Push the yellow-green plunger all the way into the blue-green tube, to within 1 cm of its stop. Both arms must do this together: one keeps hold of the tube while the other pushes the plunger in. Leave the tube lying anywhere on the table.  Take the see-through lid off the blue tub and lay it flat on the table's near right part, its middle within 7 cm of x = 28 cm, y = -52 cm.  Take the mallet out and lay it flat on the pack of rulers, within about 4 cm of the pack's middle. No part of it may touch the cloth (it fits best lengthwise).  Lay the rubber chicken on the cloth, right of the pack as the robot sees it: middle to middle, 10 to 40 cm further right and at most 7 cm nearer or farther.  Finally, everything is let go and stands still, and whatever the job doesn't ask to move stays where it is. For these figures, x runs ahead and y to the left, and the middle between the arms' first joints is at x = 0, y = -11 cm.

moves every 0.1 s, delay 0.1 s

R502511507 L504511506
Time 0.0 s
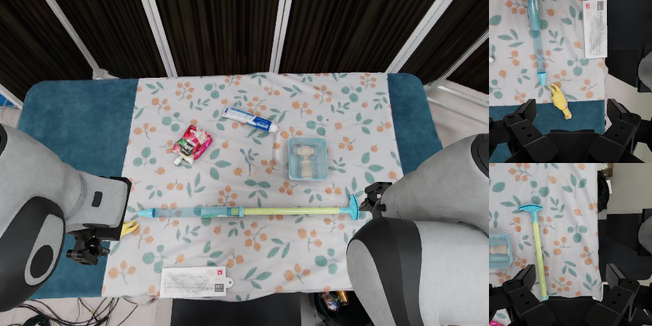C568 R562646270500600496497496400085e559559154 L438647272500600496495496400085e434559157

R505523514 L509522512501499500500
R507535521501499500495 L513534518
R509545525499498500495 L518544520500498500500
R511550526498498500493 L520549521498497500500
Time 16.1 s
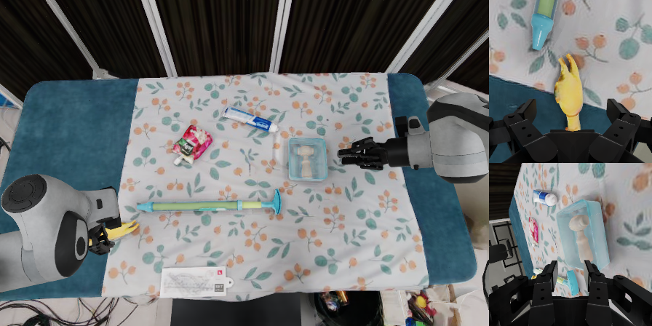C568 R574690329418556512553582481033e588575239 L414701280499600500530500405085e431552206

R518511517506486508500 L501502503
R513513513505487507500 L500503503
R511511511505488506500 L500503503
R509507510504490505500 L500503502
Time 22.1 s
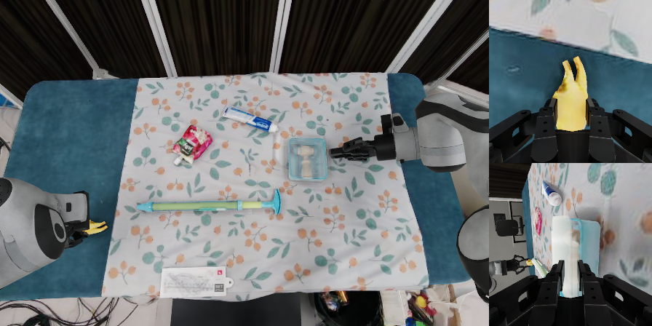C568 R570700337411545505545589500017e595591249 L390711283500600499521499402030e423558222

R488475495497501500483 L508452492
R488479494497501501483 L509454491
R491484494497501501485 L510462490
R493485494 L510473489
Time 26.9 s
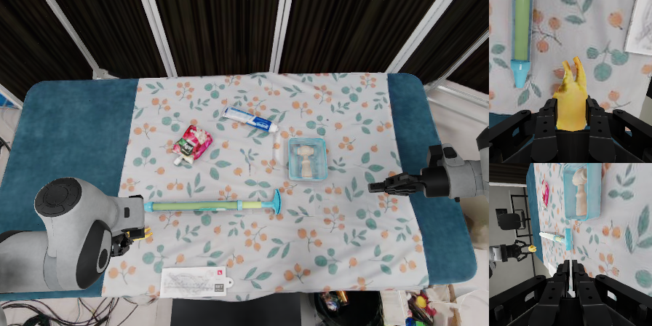C568 R590686302411545502545589497004e598574231 L432698275498600498515498401030e435551198

R524495458502499500496 L549492483503499498490
R524495458 L549492483502499498490
R524495459 L548492483502499498490
R524495459 L548492483502499498490
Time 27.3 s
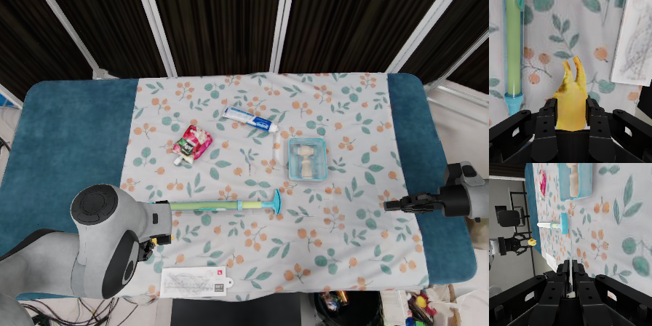C568 R597686291411545501545589497004e599572227 L445698273498600498514498401030e437551196

R524494459503499500496 L547493482502499498490
R524494459503499500496 L546493482
R524494459 L546493483502499498490
R523495460 L545492484
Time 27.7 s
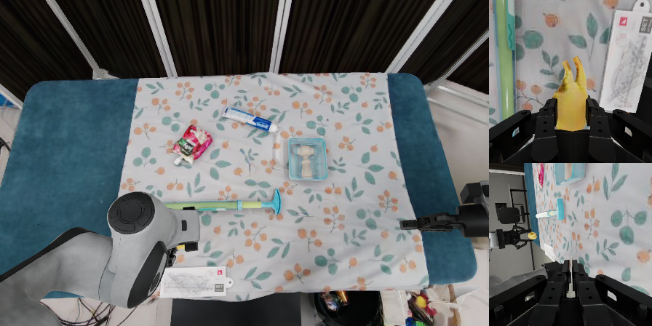C568 R606686278411545500545589497004e601571223 L461698270498600498512499401030e440551194

R522502462502499500496 L545492486501499498490
R521508463 L546492488501499498490
R516520471 L547492489501499497490
R513531478 L547494488500499498490
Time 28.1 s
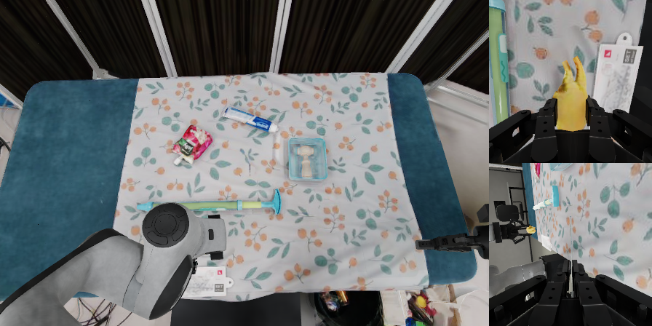C568 R612687267411545500545589498004e603571220 L473697267498600500510500400030e441551193

R507541488 L547496488499499498490
R505549495 L548498487498499498490
R505547500502499500514 L548500487497499498490
R508542502 L549501487497499498490
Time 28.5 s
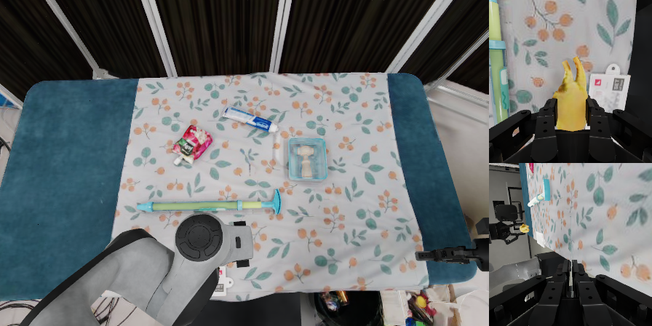C568 R614695262411545500545589498004e607574221 L487695264499600503508503400030e444552193

R512536504502499500511 L549502487496499499490
R515532505 L548502488496500499490
R515529505 L547502489496500500490
R515529504 L546502490497501501490
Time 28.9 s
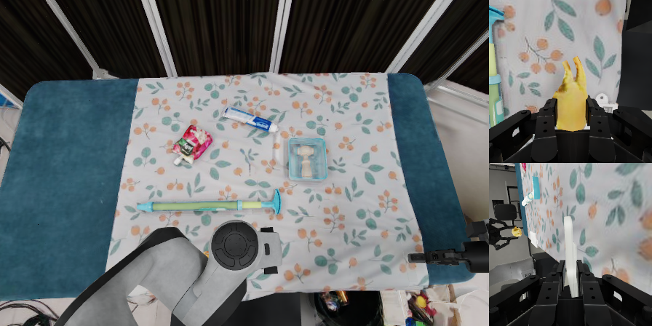C568 R615705262411545500545589498015e612580224 L503695261501600502507502400030e447552198

R513523503 L545504490
R510517503 L545506490
R520511503 L541515490497500501490
R530507502 L537524491497501501490
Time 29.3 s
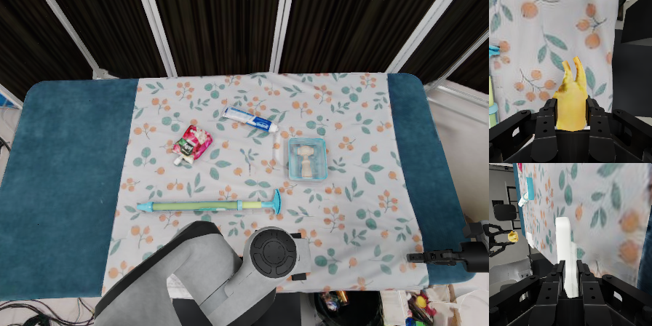C568 R617709262411545500545589498015e614584225 L517696258501600502505502400030e451554205

R535494502 L527535494497501501490
R535483502 L521544496
R525472502501500496500 L512544499
R515465503500500492500 L506542500
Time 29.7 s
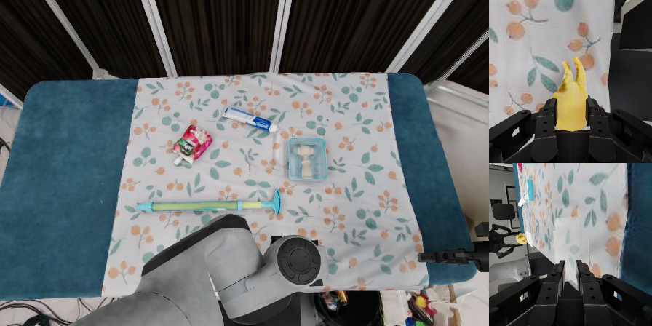C568 R626705263411546501546589500015e615583224 L524705256500600501503501400030e456558216

R499462510499500488500 L503533502
R485460516499500486500 L502524503
R472469523499500484506 L502512504
R462479528499500483506 L502504504
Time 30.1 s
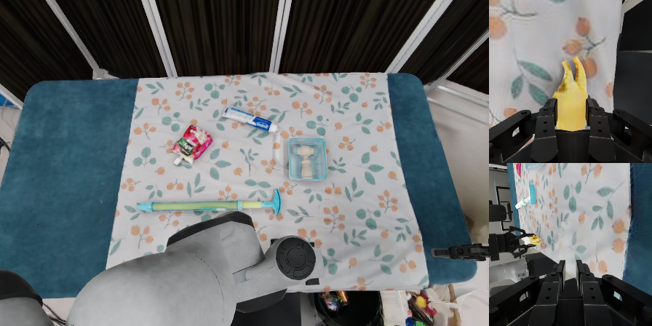C568 R627697266415553501553585499015e610578222 L524714256500600499504499400030e460563225

R457490531499500483508 L501500504501499500530
R456497532500501484500 L501500504501499500530
R458501532500502485500 L501500503501499500530
R460502533501504486500 L501500503501499500523
